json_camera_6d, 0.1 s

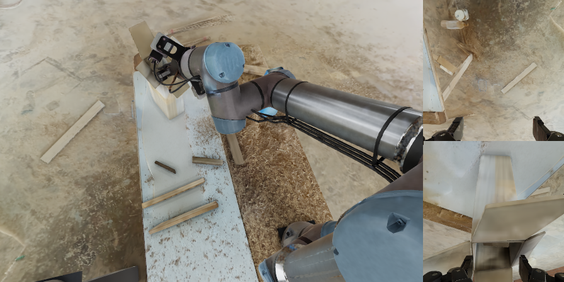R -137 -230 669, -55 -25 80, -76 56 -34, 61. L -528 -55 354, -17 -4 99, -97 16 -16, 88. Camera 773, 9 -44 -89
{"right": {"position": [-0.137, -0.230, 0.669], "rotation": [0.355, 0.790, 0.499, -0.756, 0.557, -0.344], "gripper": 0.061}, "left": {"position": [-0.528, -0.055, 0.354], "rotation": [0.147, 0.987, 0.061, -0.975, 0.155, -0.161], "gripper": 0.088}}

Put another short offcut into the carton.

{"right": {"position": [-0.135, -0.231, 0.662], "rotation": [0.355, 0.790, 0.499, -0.756, 0.557, -0.344], "gripper": 0.061}, "left": {"position": [-0.528, -0.055, 0.354], "rotation": [0.147, 0.987, 0.061, -0.975, 0.155, -0.161], "gripper": 0.088}}
